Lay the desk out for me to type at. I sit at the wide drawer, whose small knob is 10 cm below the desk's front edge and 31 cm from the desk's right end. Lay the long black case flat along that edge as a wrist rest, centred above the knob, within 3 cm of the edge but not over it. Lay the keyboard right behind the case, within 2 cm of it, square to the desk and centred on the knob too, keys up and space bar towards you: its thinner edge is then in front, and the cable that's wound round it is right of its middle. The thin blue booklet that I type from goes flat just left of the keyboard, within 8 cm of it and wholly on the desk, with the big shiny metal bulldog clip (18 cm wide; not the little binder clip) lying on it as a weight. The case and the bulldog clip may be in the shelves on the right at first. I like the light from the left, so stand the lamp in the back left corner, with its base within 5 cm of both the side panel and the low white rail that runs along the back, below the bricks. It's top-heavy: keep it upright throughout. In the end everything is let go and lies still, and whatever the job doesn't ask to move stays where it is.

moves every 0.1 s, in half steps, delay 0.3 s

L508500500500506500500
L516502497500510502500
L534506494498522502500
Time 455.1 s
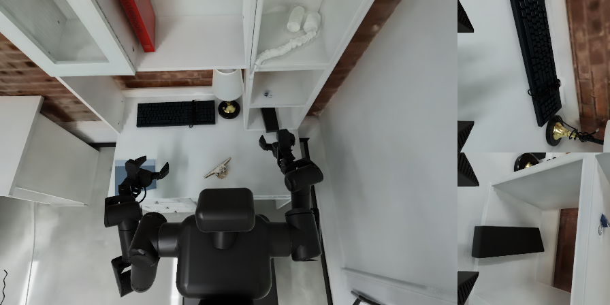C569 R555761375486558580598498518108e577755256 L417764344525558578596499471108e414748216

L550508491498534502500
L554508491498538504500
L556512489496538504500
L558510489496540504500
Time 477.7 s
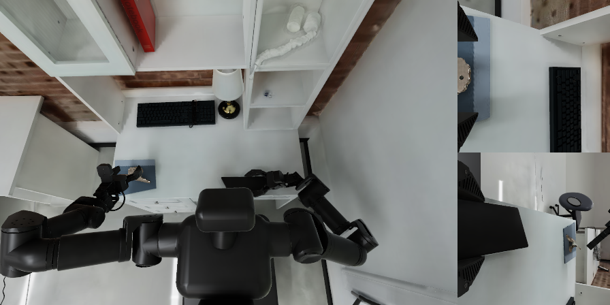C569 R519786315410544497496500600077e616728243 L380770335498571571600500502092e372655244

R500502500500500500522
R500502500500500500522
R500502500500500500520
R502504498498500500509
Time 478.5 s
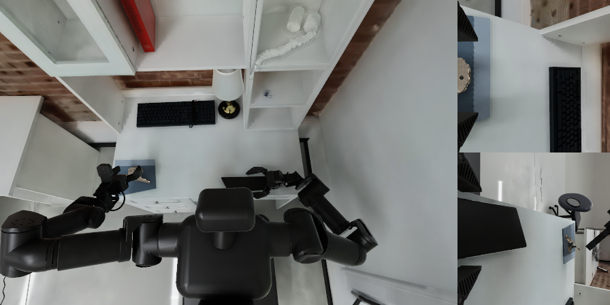C569 R519786315410544497496500600098e616728243 L380770335498571571600500502092e372655244

R502454498
R502448498
R502470496
R502494496
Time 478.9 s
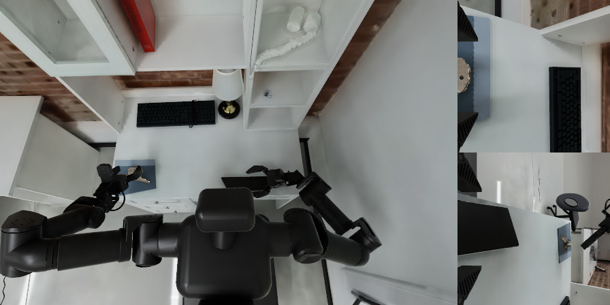C569 R519780315410544497496500600098e618726243 L380770335498571571600500502092e372655244

R502506496
R502504498
R502504498
hold
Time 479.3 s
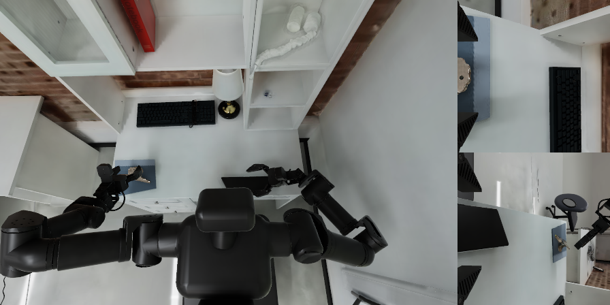C569 R519774315410544497496500600098e621722243 L380770335498571571600500502092e372655244

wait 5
R497502510502502496500 L498502506500504504500
R493502518506504494500 L497502512500508506500
R484500537511504487491 L491506528501516514490
R479502553513506483491 L488510541499522522490
R471498564517506481484 L487510551499524524484
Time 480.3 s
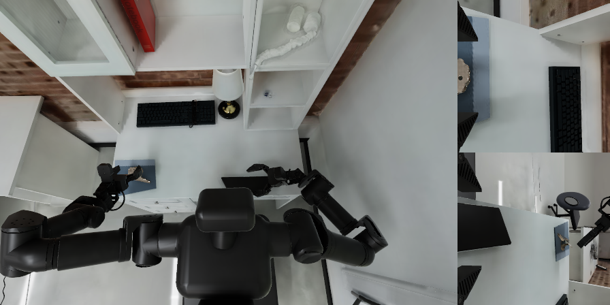C569 R519775316411546498498500600098e621723244 L380770335499571571600501501092e371655244

R469498568519508479488 L487508555499526526489
R467496568519508479485 L485508555501528526485
R467496568519506479490 L485508555501528526489
R465494568519506481486 L485510553499526526485
